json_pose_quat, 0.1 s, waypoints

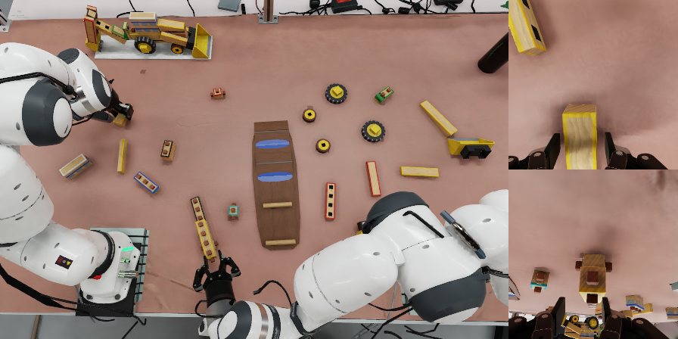R -12 179 89, 75 27 -60, -35 94 -2, 44. L 516 566 16, 0 0 -100, 25 97 0, 53. Camera -49 27 1057, 31 3 -95, 0 -100 -3
{"right": {"position": [-0.012, 0.179, 0.089], "rotation": [0.440, -0.163, 0.881, 0.071], "gripper": 0.044}, "left": {"position": [0.516, 0.566, 0.016], "rotation": [0.002, 0.125, 0.992, -0.001], "gripper": 0.053}}

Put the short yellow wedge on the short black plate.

{"right": {"position": [-0.013, 0.180, 0.088], "rotation": [0.442, -0.161, 0.879, 0.074], "gripper": 0.043}, "left": {"position": [0.516, 0.565, 0.016], "rotation": [0.002, 0.126, 0.992, -0.001], "gripper": 0.000}}
